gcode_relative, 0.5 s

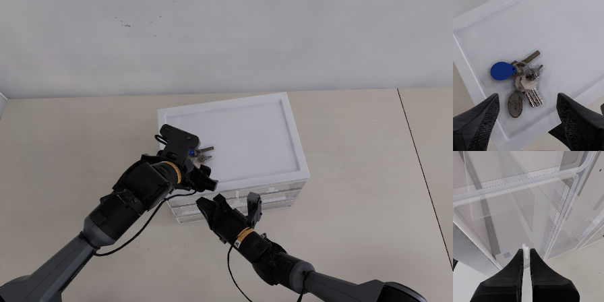R 273 25 185, 67 68 -30, -37 -5 -93, 7. L 329 47 283, 49 -20 -85, -39 -92 -1, 67. Camera 55 -40 940, 43 1 -90, -2 -100 -2

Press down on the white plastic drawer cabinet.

T1 G91 G1 X-35.8 Y-5.8 Z-0.8 A0.0 B0.0 C0.0 S0.0
T2 G91 G1 X14.2 Y-4.3 Z-36.9 A2.1 B4.0 C-1.0 S68.4
